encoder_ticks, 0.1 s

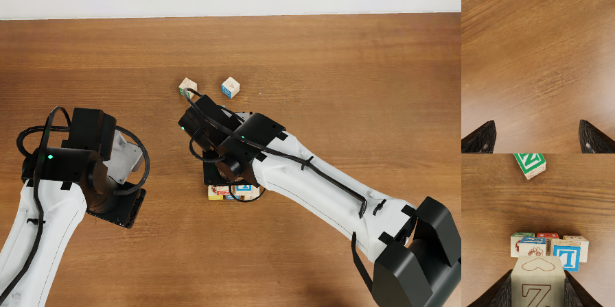R joints 44 105 87 -57 10 41, 307 14 130, 27 4 -96, 4 -100 -3, 31. L joints -8 78 60 -65 1 15, 244 215 135, 12 -5 -99, -37 -93 0, 66. Camera 18 45 888, 39 -4 -92, -3 -100 3
2544,3248,3036,1399,2161,2519,31,1962,2936,2728,1311,2063,2217,66

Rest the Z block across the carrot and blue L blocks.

2549,3246,3008,1414,2177,2534,20,1962,2936,2728,1311,2063,2217,66
